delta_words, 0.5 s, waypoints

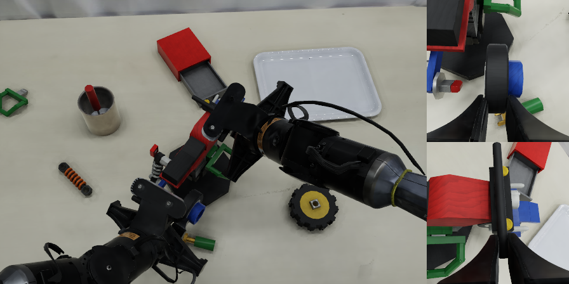R 65 570 340, -27 75 61, 51 -42 75, 8. L -37 637 194, 36 75 55, 84 -1 -55, 18. Camera 737, 3 88 47, 100 -4 0

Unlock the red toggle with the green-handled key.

R right 3 up 9 near 8 tipaway 0 open 26 L right 6 down 6 near 8 tipnear 15 ccw 4 tipright 10 close 18
